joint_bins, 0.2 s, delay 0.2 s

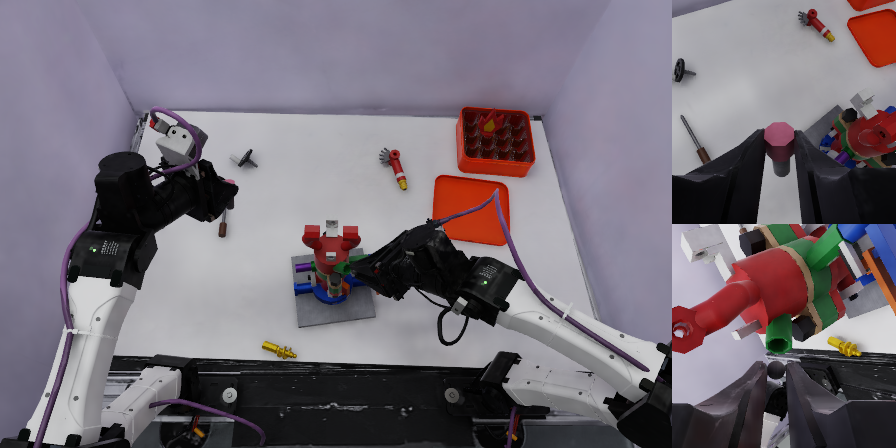R joints 51 60 49 -30 4 95, 186 -35 214, 54 55 -64, -45 -45 -77, 13. L joints -6 55 65 -31 27 -1, 284 196 336, 78 -54 -31, -52 -84 16, 20. Camera -166 15 965, 51 0 -86, 0 -100 0

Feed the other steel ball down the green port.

128 131 127 132 128 128 0 128 128 128 128 128 128 0
